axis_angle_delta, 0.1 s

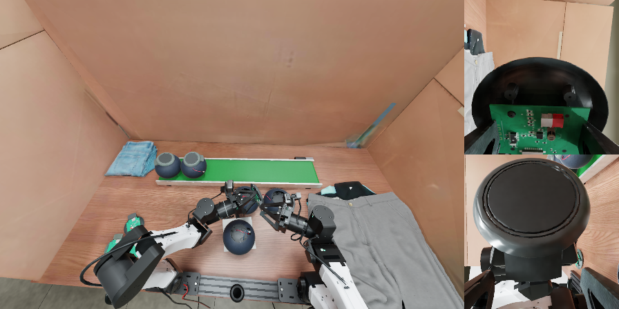R 208 -79 248, 38 92 -10, 4 -13 -99, 65. L 259 -44 249, 42 -90 11, -3 10 99, 56. Camera -46 13 850, 64 5 -76, 6 -100 -1

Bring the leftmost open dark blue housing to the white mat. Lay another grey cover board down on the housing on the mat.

right position: 0.6 0.4 0.2; rotation: 0.06 0.24 -0.97 0.7; gripper: 6.5
left position: 0.0 0.0 0.0; rotation: 0.59 0.81 0.01 0.1; gripper: 4.5
